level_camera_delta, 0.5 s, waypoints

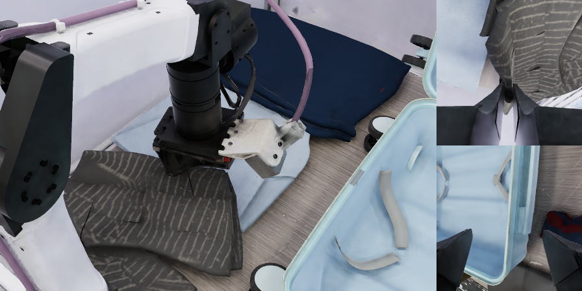R 474 528 150, 6 59 80, 73 52 -44, 88. L -61 582 522, 3 100 1, -34 2 -94, 9. Camera 698, -1 72 69, 100 1 0

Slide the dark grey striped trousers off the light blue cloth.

R500500500 L468509436523525491491
